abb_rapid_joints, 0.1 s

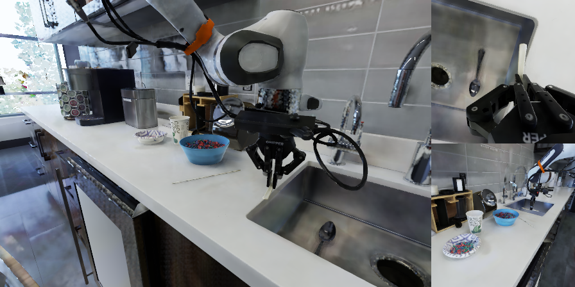R joints -32 19 -10 -114 5 135 -48, 462 -396 201, 2 -1 -100, -6 100 -1, 9. Camera 28 -503 437, 81 49 -31, 52 -85 0
MoveAbsJ [-31.6,18.7,-9.6,-114.5,5.2,134.8,-48.4], vmax, fine, tool0;
g_MoveTo 9.3;

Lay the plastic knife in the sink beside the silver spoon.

MoveAbsJ [-34.1,24.0,-10.4,-104.4,6.1,128.9,-49.6], vmax, fine, tool0;
g_MoveTo 0.0;
